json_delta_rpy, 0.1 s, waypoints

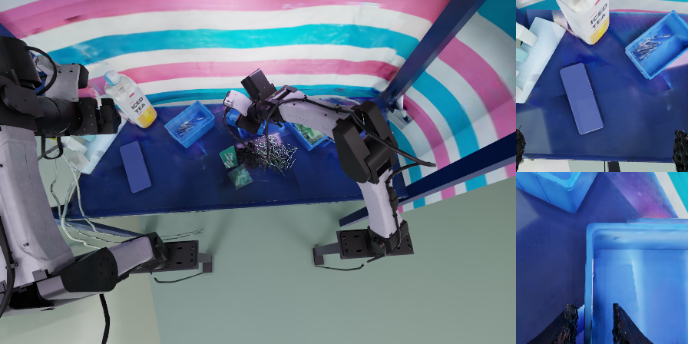R 408 63 42, 24 51 -83, 91 -41 1, 25. L 277 361 311, 45 1 -89, 1 -100 -1, 94. Camera -28 34 798, 32 -2 -95, -7 -100 0

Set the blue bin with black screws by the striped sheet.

{"right": {"position": {"x": -3.2, "y": -3.7, "z": -5.9}, "rotation": {"roll": -0.7, "pitch": 0.9, "yaw": -0.1}, "grip": 0.15}}
